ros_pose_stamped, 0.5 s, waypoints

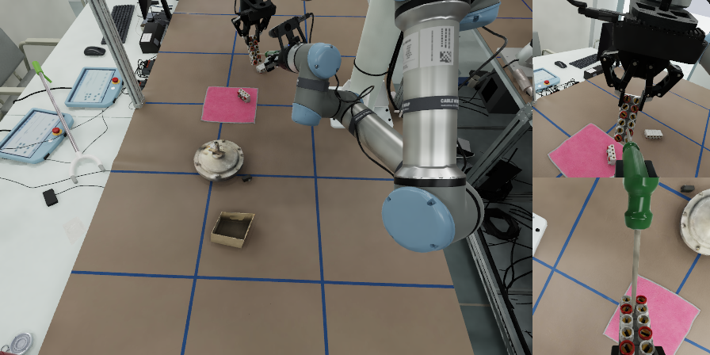R 453 73 371, 2 -8 -100, 89 46 -2, 36. L 374 223 408, 39 -79 -48, -83 -53 19, 23. Camera 371 1118 1002, 2 -58 -81, -100 -3 0
right_pose: {position: {x: 0.4531, y: 0.0732, z: 0.3709}, orientation: {x: 0.520, y: 0.853, z: -0.031, w: 0.031}}
right_gripper: {position: 0.0361}
left_pose: {position: {x: 0.3742, y: 0.2230, z: 0.4080}, orientation: {x: 0.777, y: -0.370, z: 0.401, w: 0.315}}
left_gripper: {position: 0.0231}

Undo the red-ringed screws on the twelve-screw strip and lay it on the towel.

right_pose: {position: {x: 0.4579, y: 0.0720, z: 0.3770}, orientation: {x: 0.520, y: 0.853, z: -0.032, w: 0.031}}
right_gripper: {position: 0.0000}
left_pose: {position: {x: 0.3752, y: 0.2234, z: 0.4082}, orientation: {x: 0.474, y: -0.718, z: 0.506, w: 0.062}}
left_gripper: {position: 0.0000}
